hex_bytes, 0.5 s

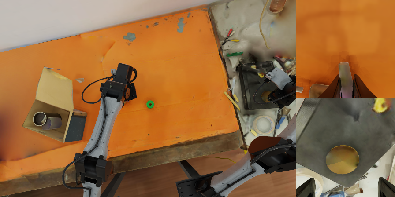R 503 780 126, 4 100 6, 73 -7 68, 69. L -115 860 137, 1 99 11, 98 -3 21, 15. Camera 890, -2 99 13, 100 2 0

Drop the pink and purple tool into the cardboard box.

8008008008008008004A37FE7FF7417F57F87FCFFF
